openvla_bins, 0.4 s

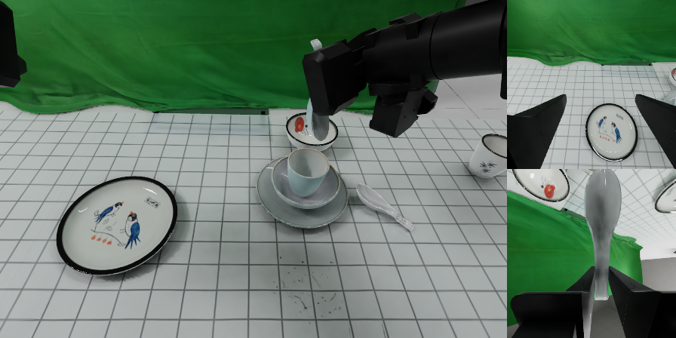R 89 -133 365, -57 -15 81, -76 46 -46, 13. L -277 -101 269, -4 -14 99, 100 -1 4, 84. Camera 426, 3 -68 -74

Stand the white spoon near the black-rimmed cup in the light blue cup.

127 138 140 128 128 128 0 128 128 128 128 128 128 250
